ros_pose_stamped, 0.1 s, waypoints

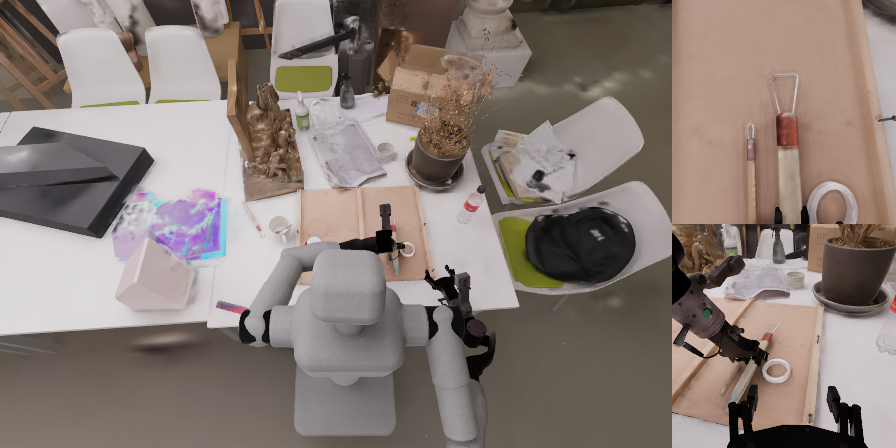R 249 -336 162, 93 23 -29, 23 -97 -3, 71. L 406 -212 26, 33 -29 -90, -2 -95 30, 18. Camera -181 23 1357, 47 0 -88, -1 -100 -1
right_pose: {position: {x: 0.2487, y: -0.3365, z: 0.1620}, orientation: {x: -0.800, y: -0.083, z: -0.589, w: 0.081}}
right_gripper: {position: 0.0706}
left_pose: {position: {x: 0.4055, y: -0.2122, z: 0.0264}, orientation: {x: 0.975, y: 0.016, z: 0.165, w: 0.151}}
left_gripper: {position: 0.0185}

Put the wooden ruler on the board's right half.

left_pose: {position: {x: 0.4055, y: -0.2120, z: 0.0266}, orientation: {x: 0.975, y: 0.017, z: 0.165, w: 0.149}}
left_gripper: {position: 0.0314}
